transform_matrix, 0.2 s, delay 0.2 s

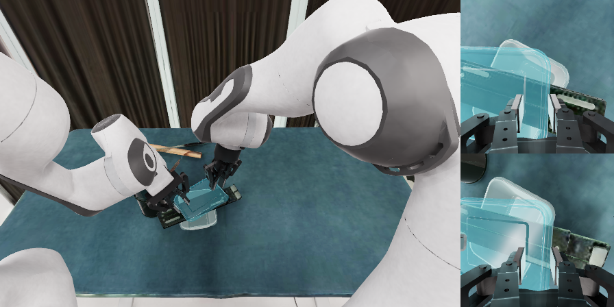R 443 27 122, -18 27 -95, 56 -76 -32, 26. L 371 135 114, 3 -34 -94, -61 74 -29, 26. Camera -81 -11 752, 72 0 -69, -1 -100 -1
right matrix: 0.807 0.563 -0.177 0.443 0.590 -0.761 0.269 0.027 0.016 -0.322 -0.947 0.122; gripper: 0.026
left matrix: -0.795 -0.605 0.029 0.371 -0.577 0.741 -0.344 0.135 0.187 -0.291 -0.938 0.114; gripper: 0.026

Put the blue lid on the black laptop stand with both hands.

right matrix: 0.808 0.557 -0.192 0.443 0.589 -0.763 0.266 0.035 0.001 -0.328 -0.945 0.104
left matrix: -0.797 -0.599 0.072 0.383 -0.581 0.731 -0.358 0.123 0.162 -0.327 -0.931 0.115
